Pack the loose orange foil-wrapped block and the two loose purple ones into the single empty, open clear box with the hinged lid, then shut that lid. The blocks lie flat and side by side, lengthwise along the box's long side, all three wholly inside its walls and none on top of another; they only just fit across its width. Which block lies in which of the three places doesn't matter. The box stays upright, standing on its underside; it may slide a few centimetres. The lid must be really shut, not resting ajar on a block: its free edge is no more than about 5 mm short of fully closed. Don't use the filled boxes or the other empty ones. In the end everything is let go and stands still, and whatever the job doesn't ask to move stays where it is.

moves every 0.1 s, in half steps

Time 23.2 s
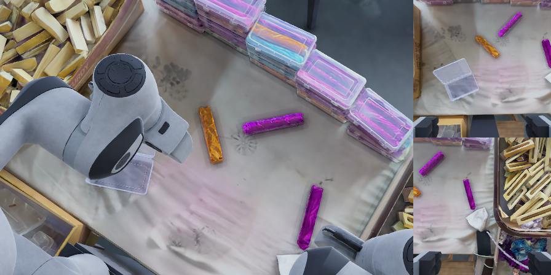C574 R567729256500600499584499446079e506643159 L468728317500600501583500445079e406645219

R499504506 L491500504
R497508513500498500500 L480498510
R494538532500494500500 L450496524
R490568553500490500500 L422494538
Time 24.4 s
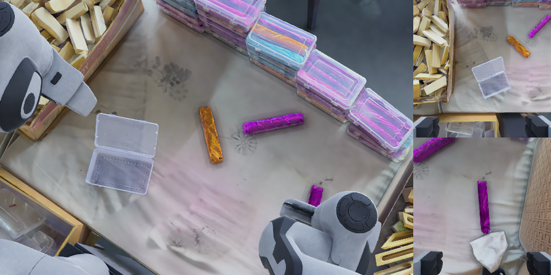C574 R561784280501600501593499464077e534644214 L422723339503600504584500446078e407644221

R494742571496486503500 L361498577493504506500
R499722553496490503500 L376500572493504506500
R503672534 L408502558493504507500
R507626523 L433504544493504507500
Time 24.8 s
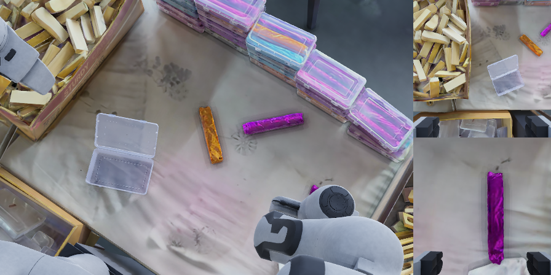C574 R560813286499600499595501469077e545662240 L405722347503600503584499446078e408641229

R508574519 L461506528495504507500
R507536515 L479508519495504505500
R504514511 L488508511495504505500
R504504507 L489506506496504503500
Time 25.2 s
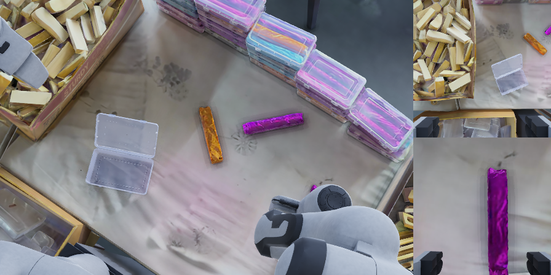C574 R561819288498600499595501469077e547669245 L402722350502600502584500446078e409640233

R501504504 L491506504
R500504502 L491506504
R500504500 L493506504
R500506500 L495504503
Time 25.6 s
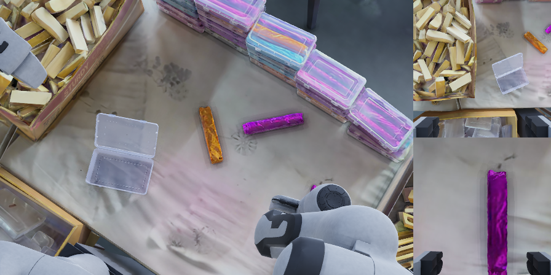C574 R561819288499600499595500470077e547669245 L401722350501600502583500445078e409640233

R500506500 L496502503
R500504498
hold
hold
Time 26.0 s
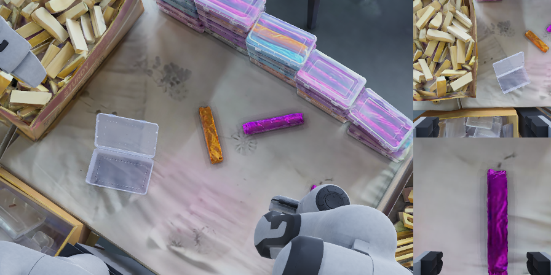C574 R561820288500600499595500470077e547669246 L401723351500600501583500445078e410640235

hold
L502498498
L502498498
L502498498
L504498497
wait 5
R509510506500500500495
R521520514500500500495
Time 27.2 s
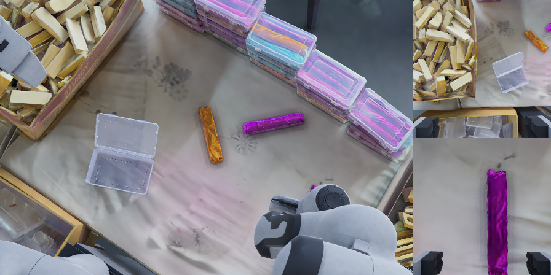C574 R561820289500600500595500470072e547670246 L401722351501600501583500444078e410640234

R535542523500498500495
R546564527500498500491
R541580522500498500491
R534590516498498500491
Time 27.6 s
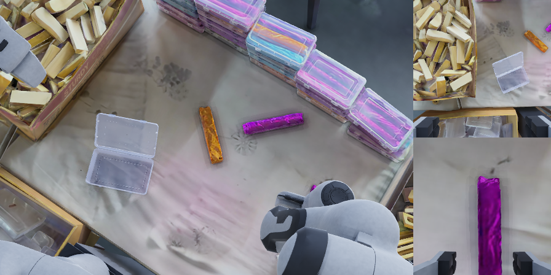C574 R566826292501600500595499469055e549676249 L401722350501600501583500444078e409640234

R520580510
R512566508500496502494
R507542507502496502495
R506522507
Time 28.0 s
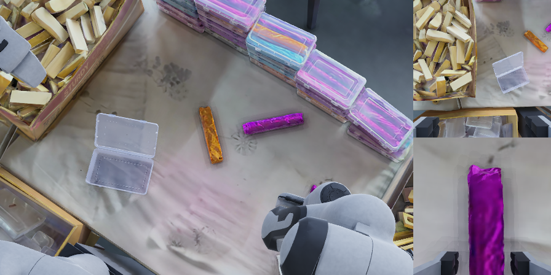C574 R567836292500600499595499468049e552684253 L401722350501600501583500444078e409640234

R505508505
R505502505
R505500503500496502495
R504500501500496502495
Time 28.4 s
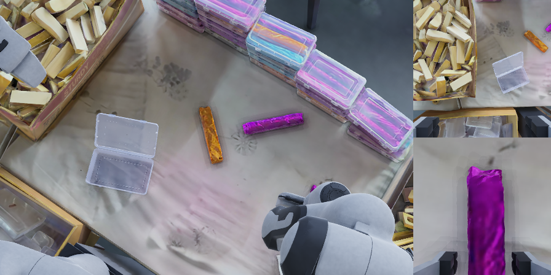C574 R568836293501600499595499469045e552685254 L401722350501600501583500444078e409640234

R504500499500496502495
R502500500500498502491
R498502500500498502491
R496502501500500502491
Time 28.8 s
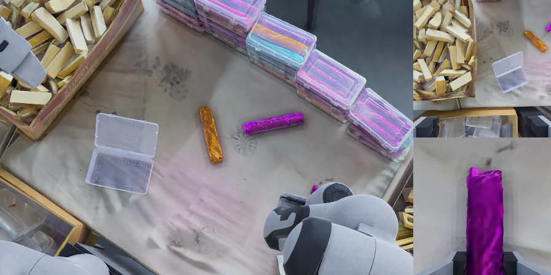C574 R568836293500600500596500470030e553685253 L401722350501600501583500444078e409640234

R494502501500500500491
R496502501500500500495
R496502501500500500495
R496502501500500500495
R496502501500500500506
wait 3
R498482500
R496464501
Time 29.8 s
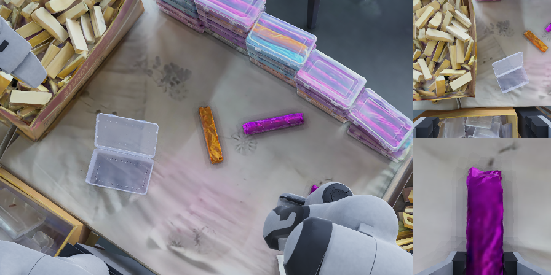C574 R568836293500600500596500471030e553684253 L401722350501600501583500445078e409640234

R487420505
R481376508
R465338507498498498500
R449314502498496498500
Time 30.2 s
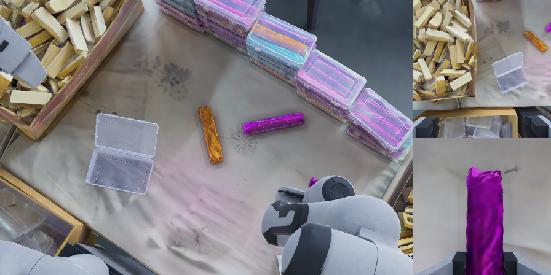C574 R565826297500600502596501473030e550677250 L401722350501600501583500445078e409640234

R423330501497488496500
R402356498497482495500
R373404499498472492500
R354442503500464490500
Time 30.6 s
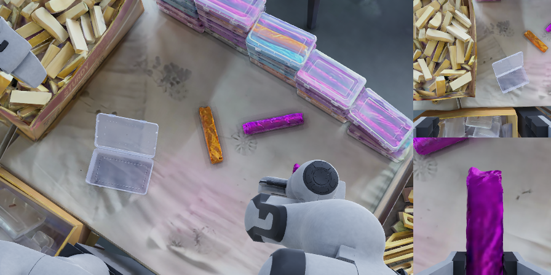C574 R554809301501600503598500482030e541663243 L401722350501600501583500445078e409640234

R333468512502452487500
R324480519503444485500
R320482530507436484500
R320482537509434484500
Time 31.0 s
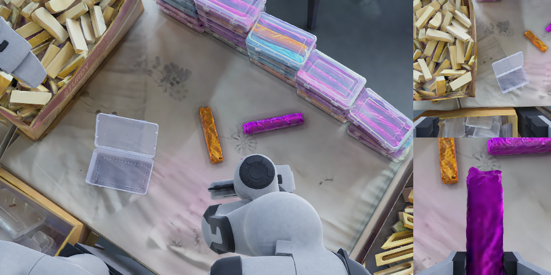C574 R521807305505600505598494516030e522662244 L401722350501600501583500445078e409640234

R324484546511432483500
R325488554511432483500
R328494557511430483500
R328498559511430482500
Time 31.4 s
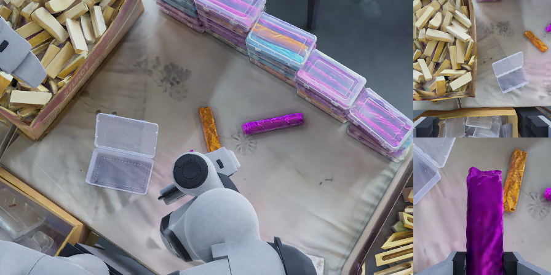C574 R491805311507599514585487551030e506664244 L401722350501600501583500445078e409640234

R329500561508430480500
R330500565510428480500
R334498566510428480500
R340498565510428480500
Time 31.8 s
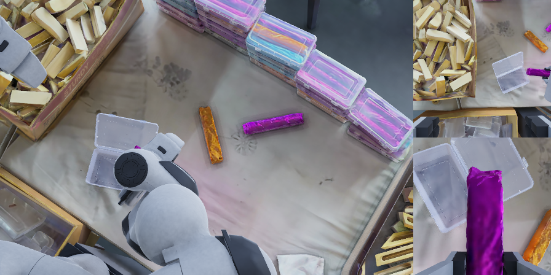C574 R463805318507597522559479578030e494670244 L401722350501600501583500445078e409640234

R359500561509434482500
R377500558509438482500
R406516550507448484500
R428530545507456486500
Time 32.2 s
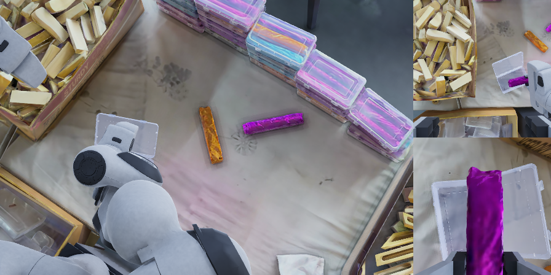C574 R443806323505596527531473591030e487677246 L401722350501600501583500445078e409640234

R456552535506468489500
R475570530504476489500
R490578522502486491500
R498580521503492495500
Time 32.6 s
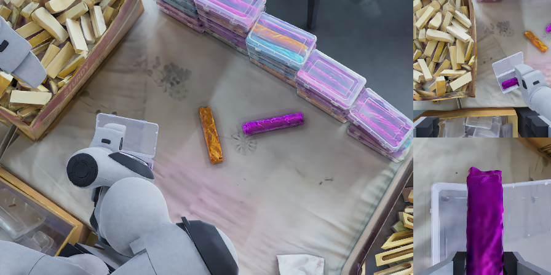C574 R438817324505596528520472594030e483686250 L401722350501600501583500445078e409640234

R500566522505496497500
R501552524506498499500
R501526524506498499500
R499506523508500498500
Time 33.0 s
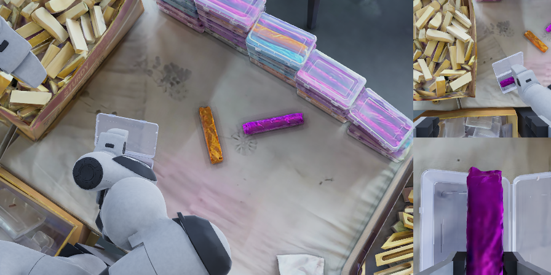C574 R438827324505596527518472594030e481694252 L401722350501600501583500445078e409640234

R499490523508500498500
R500484520508500498500
R502482518506502499500
R503484516
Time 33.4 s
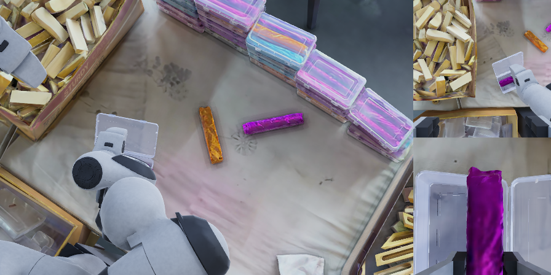C574 R438827326505596528517471594030e481695252 L401722350501600501583500445078e409640234

R505486513
R504488507
R502492502
R502494498
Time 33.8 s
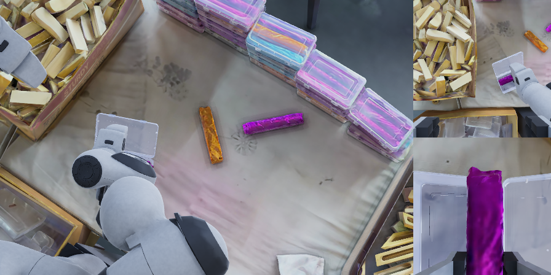C574 R438826327506595530518469593030e481695252 L401722350501600501583500445078e409640234

R501494496
R501494496
R501494496
R503496495
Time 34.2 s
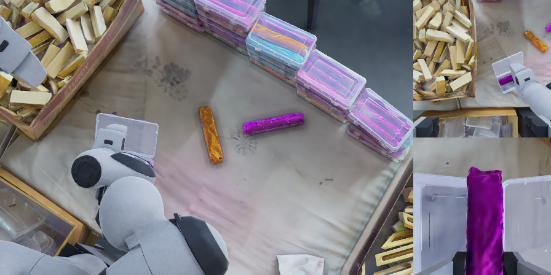C574 R438826328506595530518469593030e480695252 L401722350501600501583500445078e409640234

R503498495
R505498495
R503500495
R504500497
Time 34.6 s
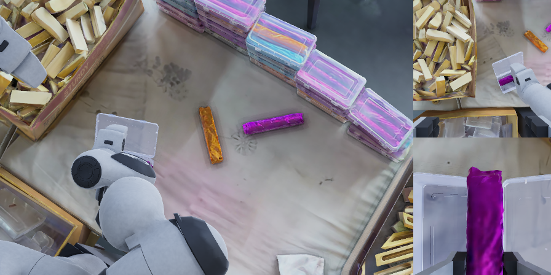C574 R438825327506595530518469593030e481694252 L401722350501600501583500445078e409640234

hold
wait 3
R500506500496500501500
R500510500492498502500
R500518500490498502500
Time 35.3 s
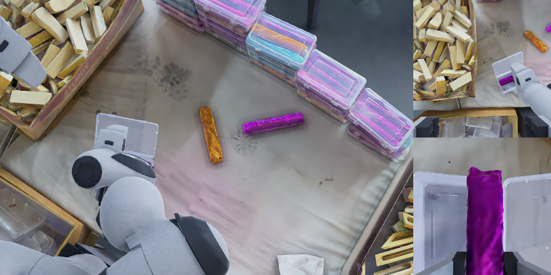C574 R438825327506595529518470594030e481694252 L401722350501600501583500445078e409640234

R500526500488498500500
R500530502490498500500
R497536505492500502500
R493540506
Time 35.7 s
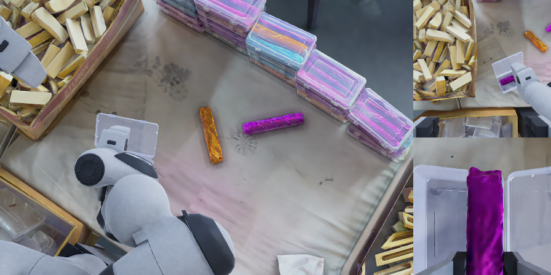C574 R440827326506596527518473594030e483694253 L401722350501600501583500445078e409640234

R491544506
R487542509
R489544508
R491540514
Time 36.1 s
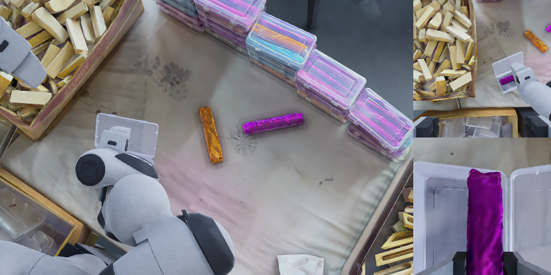C574 R440828326506596527518473595030e483696254 L401722350501600501583500445078e409640234

R492536520
R493532526
R496530529
R495528527
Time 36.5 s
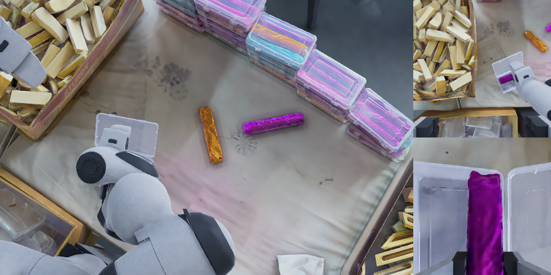C574 R440829328506596527518473594030e483697254 L401722350501600501583500445078e409640234

R494526522
R493526516
R492526512
R492526510
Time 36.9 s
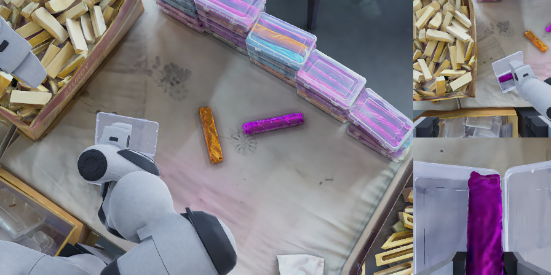C574 R440829329506596527519473594030e484698255 L401722350501600501583500445078e409640234

R492526510
R491524508
R493520507
R495510507
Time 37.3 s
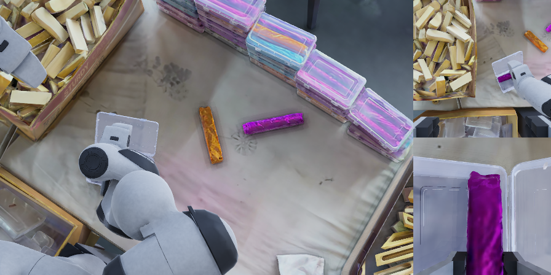C574 R440833330505597525519475595030e484701256 L401722350501600501583500445078e409640234

R495498505
R496494501
R498494498
R499494496
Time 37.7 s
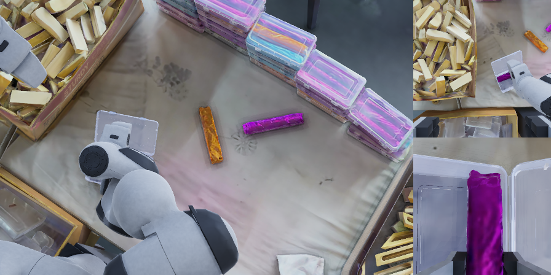C574 R439833331504597525519475595030e484702256 L401722350501600501583500445078e409640234

R499494496
R499494496
R499494496
R501494496
R501494496
R501494496
R501494496
R502494498
R504496497
R504494499
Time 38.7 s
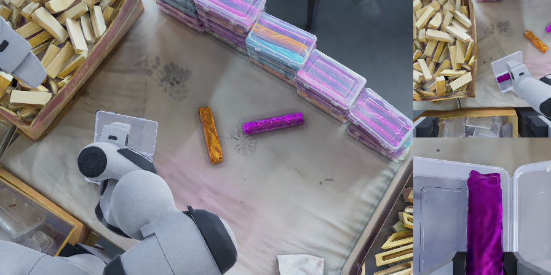C574 R438833330505597525518475595030e484702256 L401722350501600501583500445078e409640234

R506494501
R506494501
R506496501
R504498501
hold
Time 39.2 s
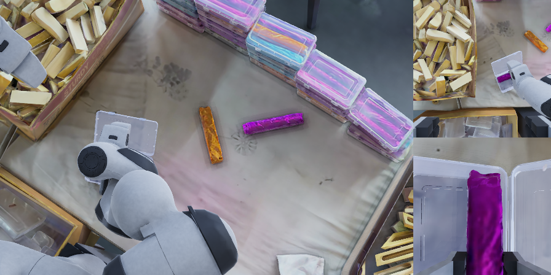C574 R439832330505597525518475595030e484701256 L401722350501600501583500445078e409640234

hold
hold
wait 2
R498502500500500500514
R498502500500500500512
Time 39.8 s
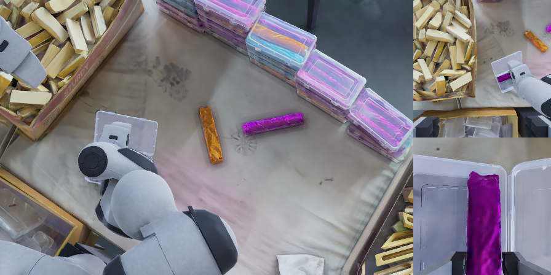C574 R439832330505597525518475595032e484701256 L401722350501600501583500445078e409640234

R500502500500500500509
hold
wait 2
R500480500
R500460500
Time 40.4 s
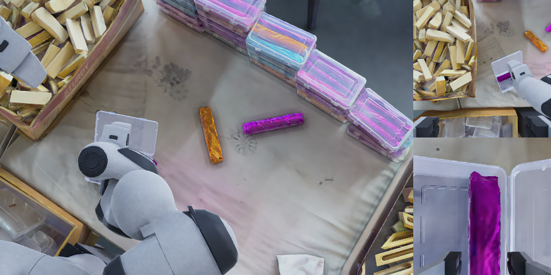C574 R439832330505597525518475595042e484700256 L401722350501600501583500445078e409640234

R500416500
R504378497
R528358498496512501535
R555350497493524504535
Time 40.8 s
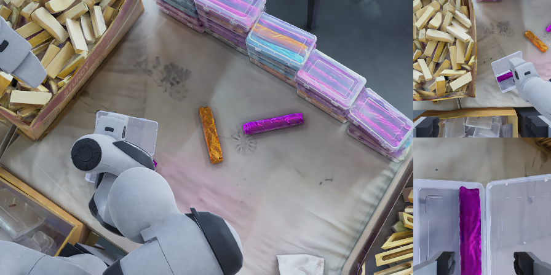C574 R439817333506596526522473594064e487691254 L401722350501600501583500445078e409640234

R607386505487548509524
R649426510484568513500
R681466516481586516500
R694492520479594519500
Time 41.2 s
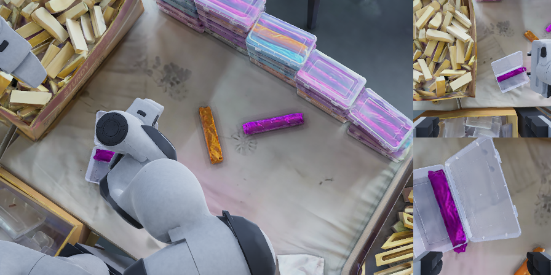C574 R461805337508598517554481582077e497679252 L401722350501600501583500445078e409640234

R692504522480598520500
R685506526482600520500
R664524526484594520500
R644542528485586517500
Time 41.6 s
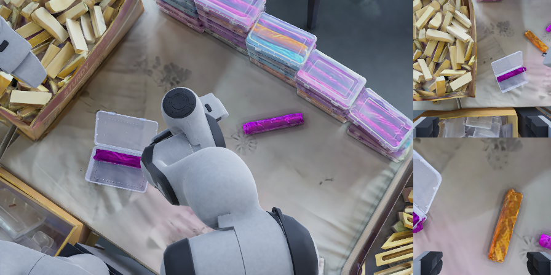C574 R491807340505600505588493547077e511678256 L401722350501600501583500445078e409640234

R597564523489564515500
R557584521492546512500
R516578519496526509500
R492566520499514506500
